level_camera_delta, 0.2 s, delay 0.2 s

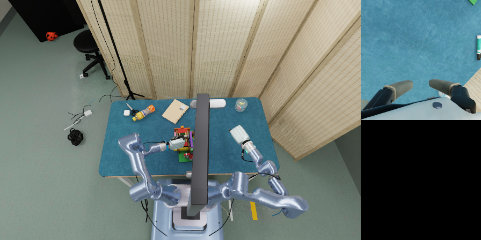R 343 1133 523, 3 95 32, -55 -25 79, 24, tips -6 73 133, -4 121 140, -12 86 85, -30 86 81, -49 91 78. L -30 1249 566, 3 53 85, 99 11 -11, 32, tips -8 67 135, -6 123 142, 5 86 85, 23 87 81, 41 93 78. Camera 1403, -1 87 49, 100 1 0

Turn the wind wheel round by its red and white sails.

R500500500500500500504t500501500i500499500r500500500l500500500 L499493535501500500498t500500500i500500500m500500500
